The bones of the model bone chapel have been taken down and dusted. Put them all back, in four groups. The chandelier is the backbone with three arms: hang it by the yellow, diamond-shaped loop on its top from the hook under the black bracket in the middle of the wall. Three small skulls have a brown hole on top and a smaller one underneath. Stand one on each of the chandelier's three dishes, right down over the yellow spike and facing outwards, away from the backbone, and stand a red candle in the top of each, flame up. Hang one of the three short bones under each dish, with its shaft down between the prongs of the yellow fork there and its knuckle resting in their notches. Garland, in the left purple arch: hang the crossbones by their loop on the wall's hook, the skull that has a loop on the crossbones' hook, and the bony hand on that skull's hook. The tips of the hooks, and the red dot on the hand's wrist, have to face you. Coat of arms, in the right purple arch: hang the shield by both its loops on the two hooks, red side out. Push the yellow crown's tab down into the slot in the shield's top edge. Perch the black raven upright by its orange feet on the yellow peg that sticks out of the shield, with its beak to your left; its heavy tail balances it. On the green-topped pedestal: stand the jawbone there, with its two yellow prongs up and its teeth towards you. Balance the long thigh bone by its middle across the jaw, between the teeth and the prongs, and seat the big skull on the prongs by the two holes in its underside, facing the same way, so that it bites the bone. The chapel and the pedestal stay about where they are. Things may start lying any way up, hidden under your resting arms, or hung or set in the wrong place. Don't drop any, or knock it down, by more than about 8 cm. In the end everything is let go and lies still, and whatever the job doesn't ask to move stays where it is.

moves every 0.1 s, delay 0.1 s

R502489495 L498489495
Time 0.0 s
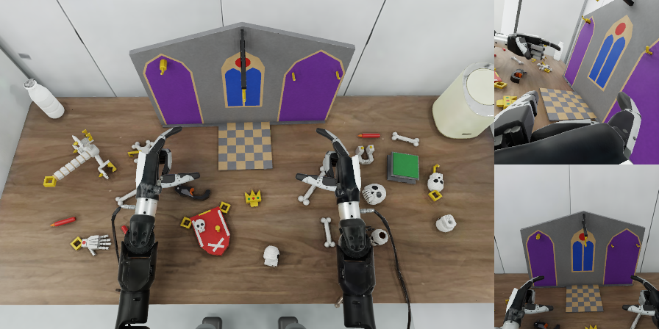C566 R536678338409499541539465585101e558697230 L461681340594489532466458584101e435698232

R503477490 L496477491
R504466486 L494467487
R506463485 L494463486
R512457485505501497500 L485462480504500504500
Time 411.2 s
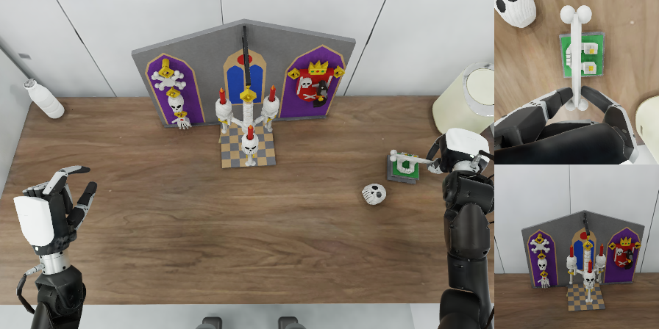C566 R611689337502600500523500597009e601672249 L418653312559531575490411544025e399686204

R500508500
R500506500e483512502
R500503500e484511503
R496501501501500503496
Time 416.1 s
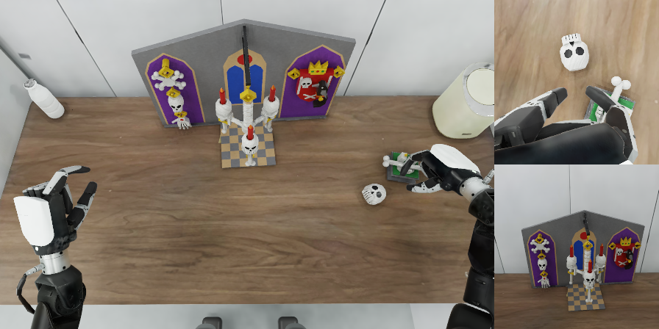C566 R593689325463592489482504598023e604673241 L418653312559531575490411544025e399686204

R488507494497497505500
R488504497498498505500e509493495
R489503499498498504500e511491495
R494505498498498502500
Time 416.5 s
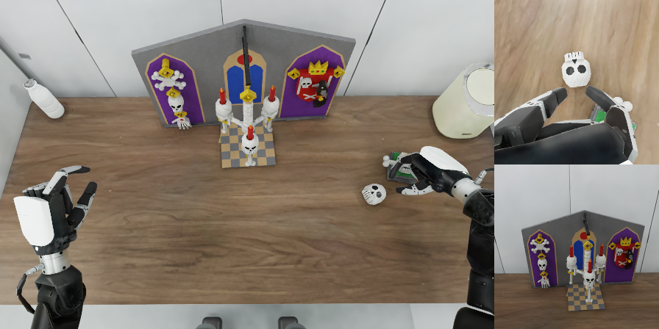C566 R588690324457589486478505597023e606671240 L418653312559531575490411544026e399686204

R495503498
R493502499499499503500e507494498
R491502500499499503500e508492498
R495504499498499501500
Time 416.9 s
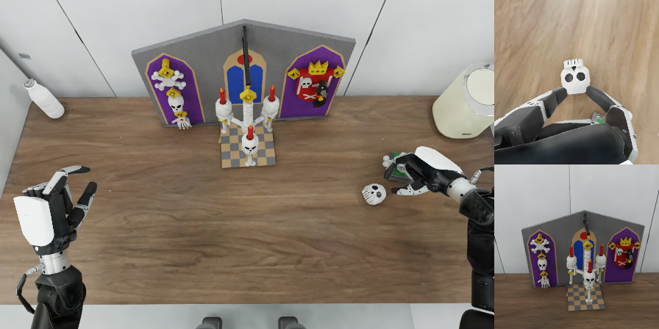C566 R585691324454588484476505597023e608669239 L418653312559531575490411544026e399686204

R499502499
hold
hold
hold
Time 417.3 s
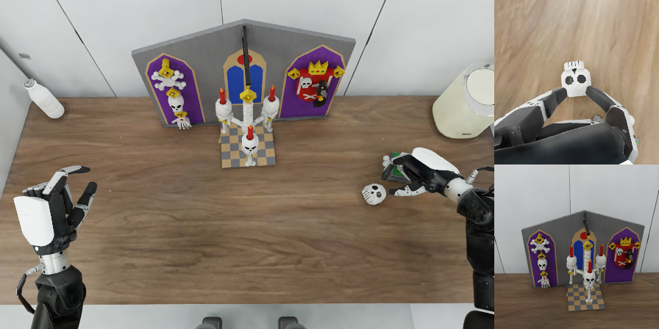C566 R585692324455588483475506597023e609668239 L418653312559531575490411544026e399686204

hold
hold
hold
R500500500500500500540
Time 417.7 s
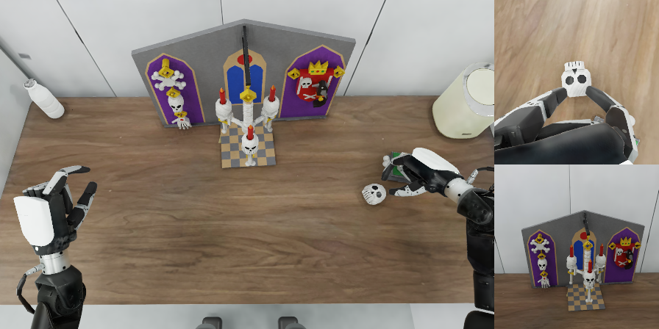C566 R585692324454587483475506597023e609668239 L418653312559531575490411544026e399686204

R500500500500500500540
R500500500500500500525
R500500500500500500509
R500500500500500500505
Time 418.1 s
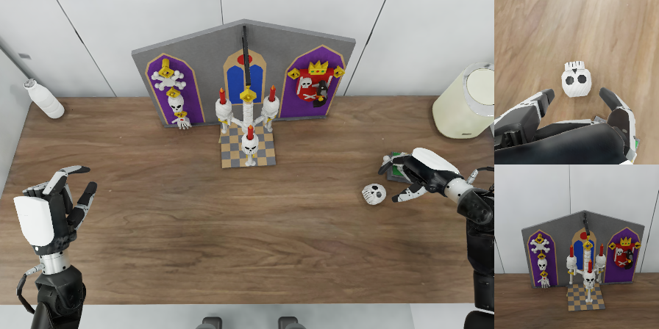C566 R585692324454587483475506597063e609668239 L418653312559531575490411544026e399686204

hold
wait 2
R496509497
R492516496
R491516495
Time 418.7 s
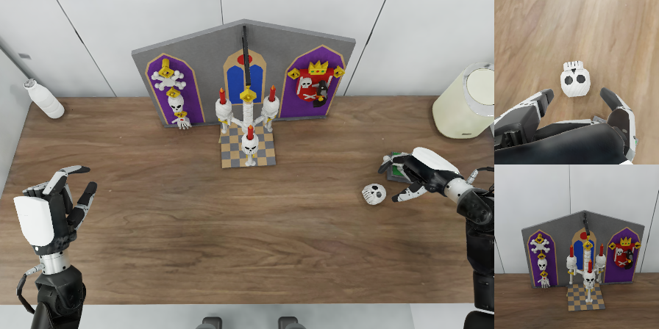C566 R585693324454587484476505597063e609669238 L418653312559531575490411544026e399686204

R491516494
R493513496e500503494
R493512497e500502494
R494511496
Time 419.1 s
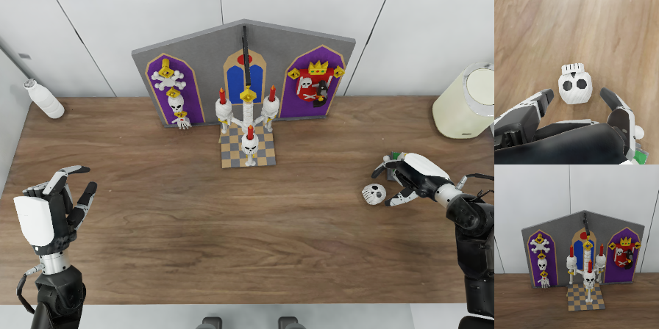C566 R582699323454587483476506597063e608671237 L418653312559531575490411544026e399686204

R495509496
R495508497
R494508497
R495508497
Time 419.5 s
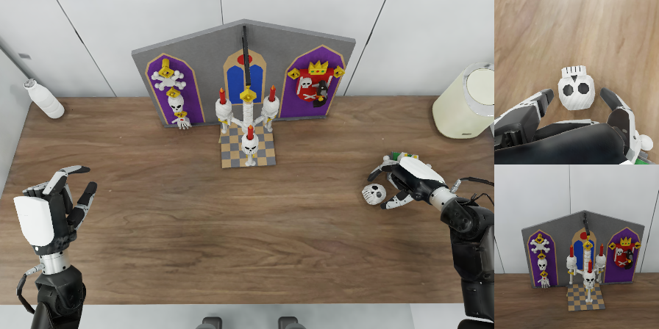C566 R581701322454587483476506597063e607672235 L418653312559531575490411544026e399686204

R495506498
R497504499
R498502499
hold
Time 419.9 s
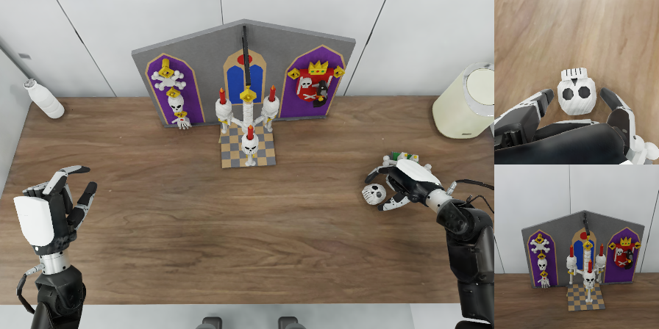C566 R580702322453587483476506597063e607673235 L418653312559531575490411544026e399686204

hold
hold
hold
hold
hold
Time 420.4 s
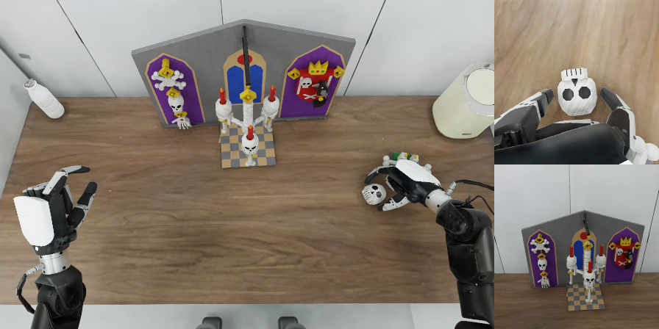C566 R580703322454587483476506597063e607673235 L418653312559531575490411544026e399686204

R500500500500500500460
R500500500500500500460
R500500500500500500460
R500500500500500500460
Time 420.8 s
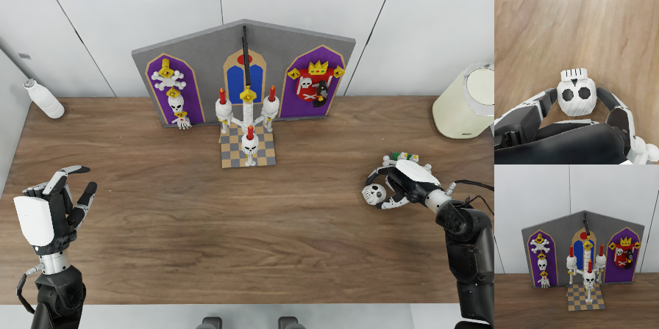C566 R580703321454587483476506597050e607673235 L418653312559531575490411544026e399686204

R500500500500500500460
R500500500500500500460
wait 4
R499486501
R499472501
R504469504506496496490
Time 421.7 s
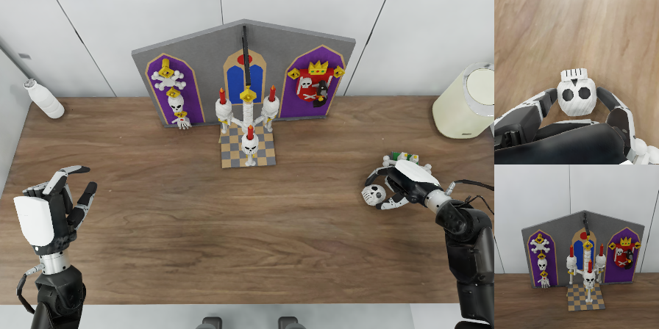C566 R579701320454587480475509597050e607672235 L418653312559531575490411544026e399686204

R508471507512492492490
R511481508513491490490
R513489507512491489490
R513490509513491489490
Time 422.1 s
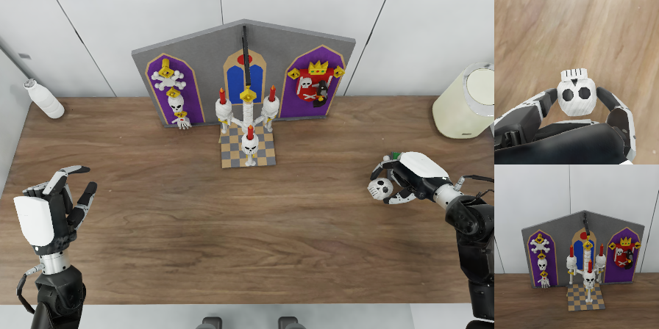C566 R581693323467594490464497593050e610669235 L418653312559531575490411544026e399686204

R512490510513492489490
R512490511513492489490
R511489512514492489490e514482499
R512489512514492489490e516479498
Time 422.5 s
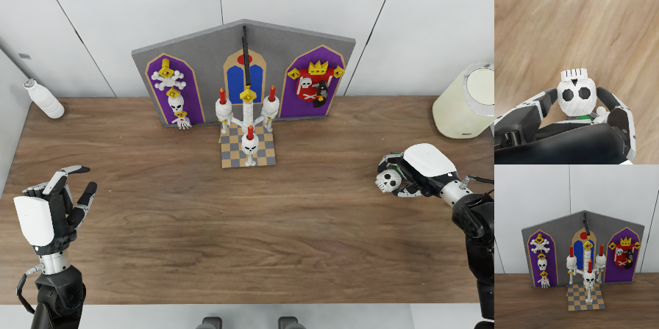C566 R585689327481598507452485587050e613666235 L418653312559531575490411544026e399686204

R514491510513492488490
R514492510512493488490
R512491511513493489490e512481500
R511490511513492489490e514477501
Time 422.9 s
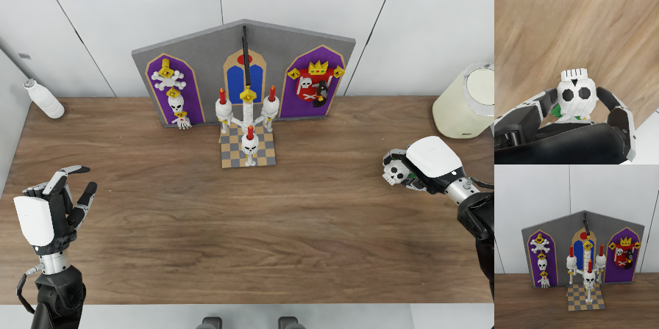C566 R589685331495597524440478577050e617660234 L418653312559531575490411544026e399686204

R514491510512492488490
R515491510512492488490
R514490510513492489490e512475503
R514490509513492488490
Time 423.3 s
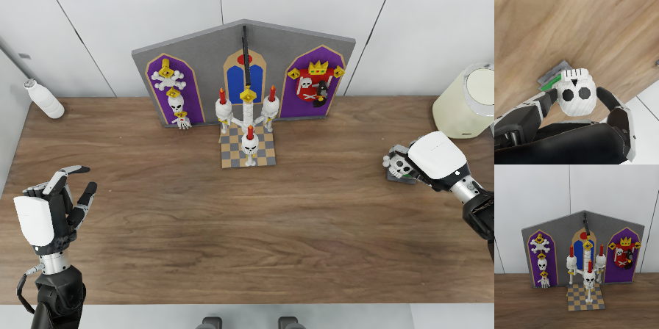C566 R592682334506591541428476565050e621653235 L418653312559531575490411544026e399686204

R515490509512492488490
R514490509512492489490e506481506
R514489509513491489490
R515489510513492488490
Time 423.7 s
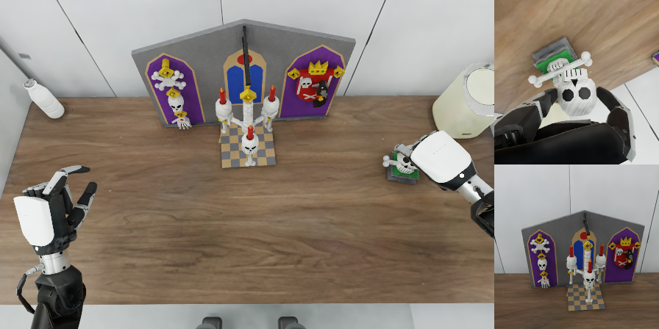C566 R596680336514581557416479550050e624647236 L418653312559531575490411544026e399686204

R515489511513492489490
R513488511513492490490e503483510
R514488511514493490490e503482512
R514495510512493489490
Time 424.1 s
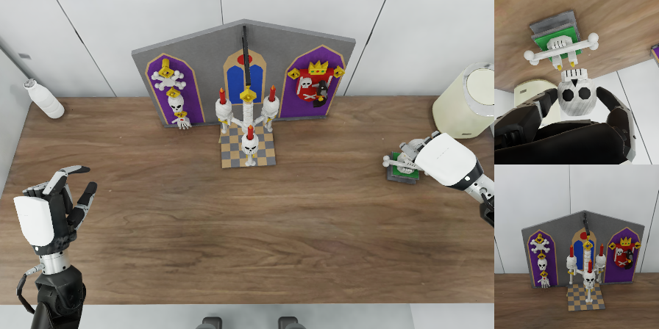C566 R600677339516567573408484536050e624644239 L418653312559531575490411544026e399686204

R512502509511494490490
R508507507506497495490
R503509505
R502507503
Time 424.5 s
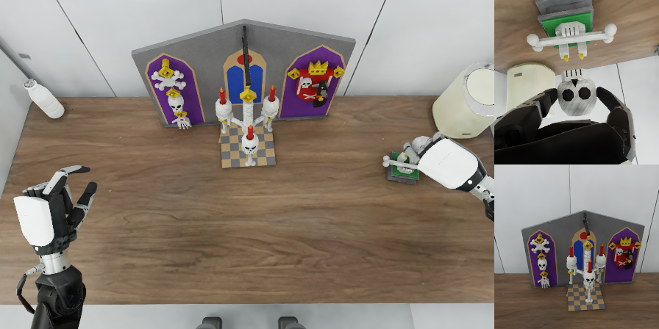C566 R603680341517559579405489529050e623643242 L418653312559531575490411544026e399686204

R501505502e500496504
R501505502e500495504
R502506501
R504504502
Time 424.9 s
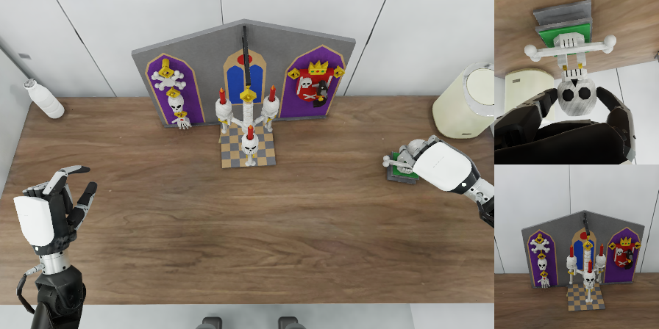C566 R602684340517560578405490528050e622643243 L418653312559531575490411544026e399686204

R503501502
R502499503
R501497502
R502497502
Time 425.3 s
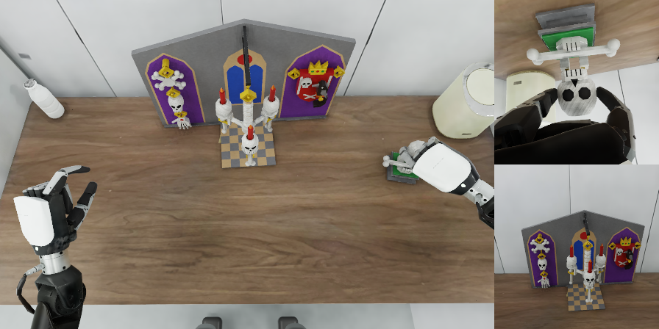C566 R603685341517559579405490529050e622644243 L418653312559531575490411544026e399686204

R502497502
R502497502
R501497502
R501498501
R501498501
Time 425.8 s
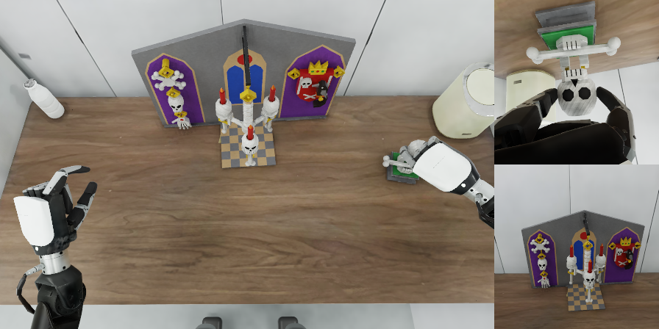C566 R603684341517559579405490529050e622644244 L418653312559531575490411544026e399686204

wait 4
R500503500
R500506500500500501490
R500506500
R499505500
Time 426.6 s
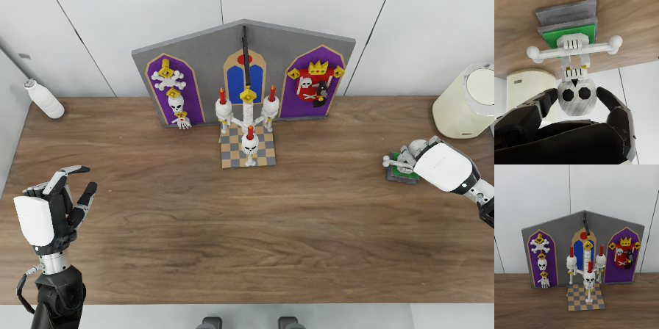C566 R603685341517559579405489529050e622644244 L418653312559531575490411544026e399686204

R499503500
hold
hold
hold
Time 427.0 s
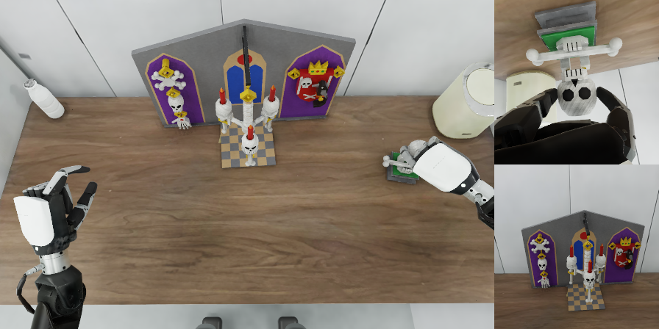C566 R603685341517559579405488529050e621645244 L418653312559531575490411544026e399686204

R499505499
R499508499
R500510499
R500508499
R500507499501501500490
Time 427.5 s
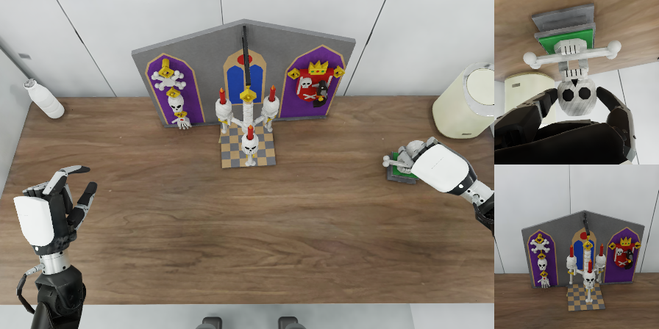C566 R603687342517558580405488529050e621646245 L418653312559531575490411544026e399686204

R501506499503501499490
R500508498505500499490
R500507497506500499490
R500507497506500498490
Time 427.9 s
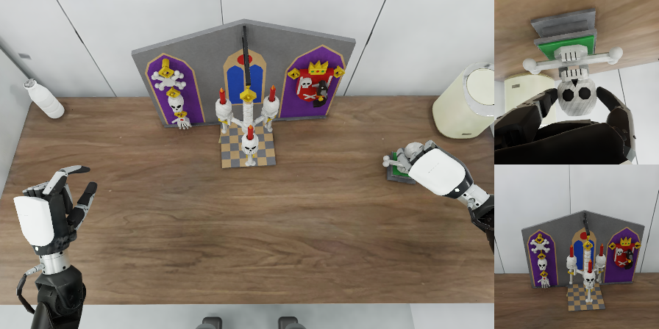C566 R603689341518553583405487528050e620649244 L418653312559531575490411544026e399686204

R500506497506500498490
R501504498503500499490
R501503499
hold
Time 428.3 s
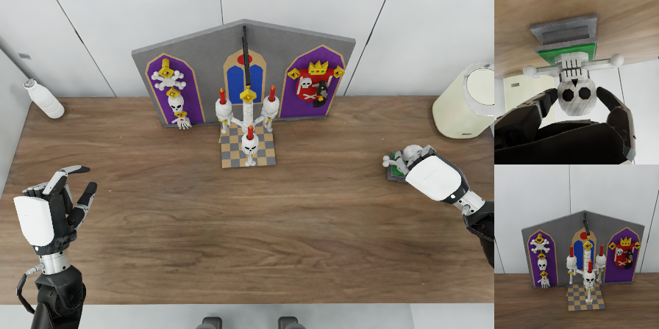C566 R603690341518548586405488527050e619651243 L418653312559531575490411544026e399686204

hold
hold
R500501500500500500526
R500501500500500500526
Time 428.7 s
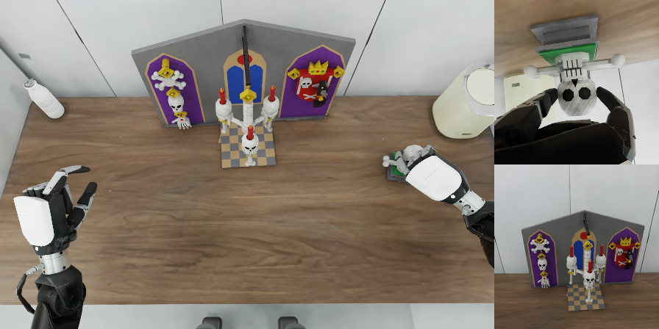C566 R603690341518548586405488527050e619651243 L418653312559531575490411544026e399686204

R500501499500500500521
R500500499500500500506
hold
hold
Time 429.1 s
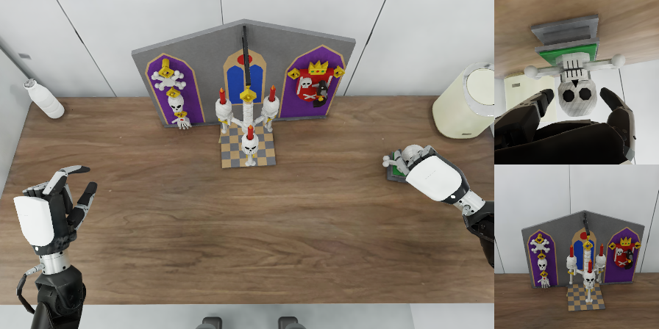C566 R603691341518548586405488528063e620651242 L418653312559531575490411544026e399686204

hold
R498494493
R495489486
R493484479
R493482475
R491481476499501508500
